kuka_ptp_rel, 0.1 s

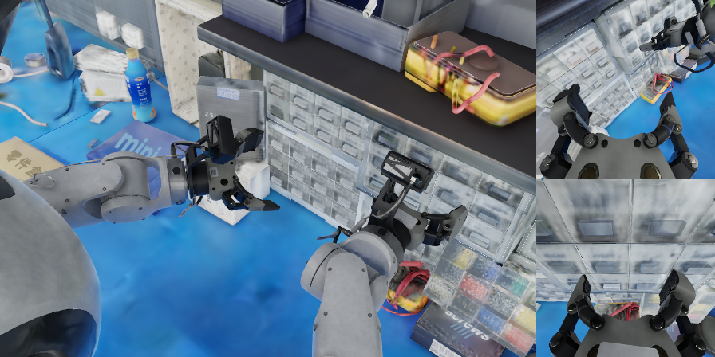R joints -51 -56 47 -95 -51 36 10, 631 -200 260, 100 2 -4, 2 -100 1, 121. L joints 69 -62 -53 -113 84 2 -18, 496 22 274, 82 -57 -4, -54 -74 -39, 121. Camera 1 -416 851, 55 50 -67, 67 -74 0

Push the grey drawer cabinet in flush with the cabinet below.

R: PTP_REL {A1 0.55, A2 -0.36, A3 -0.03, A4 0.64, A5 0.09, A6 -0.19, A7 0.01}
